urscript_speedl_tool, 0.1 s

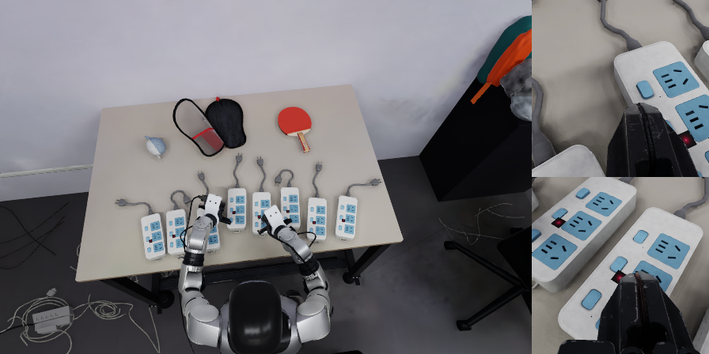R -8 1086 454, -47 51 72, 83 -1 55, 0. L -164 1093 508, 29 52 80, 94 0 -34, 0. Camera 1164, -1 87 49, 100 1 0

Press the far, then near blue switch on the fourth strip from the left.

speedl(in_tool([0.002, -0.001, -0.003, 0.00, 0.00, 0.00]), a=5) # right
rq_move(255) # right
speedl(in_tool([0.000, 0.000, 0.000, 0.00, 0.00, 0.00]), a=5) # left
rq_move(255) # left
